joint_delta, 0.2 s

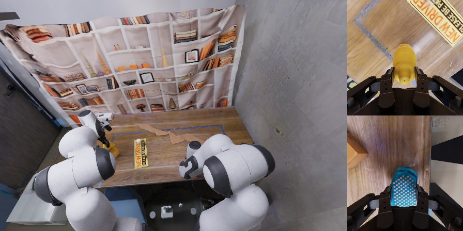R joints 4 4 8 -162 -3 165 64, 358 -170 46, 0 -1 -100, -100 6 0, 41. L joints -3 11 24 -120 -6 130 21, 538 448 199, 0 0 -100, -67 -74 0, 39. Camera -74 -26 1088, 69 -4 -72, -9 -100 -3

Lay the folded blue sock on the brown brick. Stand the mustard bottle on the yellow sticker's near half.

R485435499514544423353460 L462440485454536490422461
